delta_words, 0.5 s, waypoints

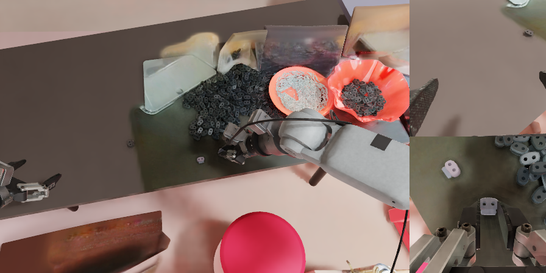R 20 836 371, -51 82 24, 42 0 91, 21. L -428 733 289, 28 64 72, 93 0 -37, 99. Camera 855, -3 89 45, 100 4 0

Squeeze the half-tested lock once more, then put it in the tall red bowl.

R right 110 up 61 away 10 cw 6 close 6 L right 0 tipaway 0 open 1
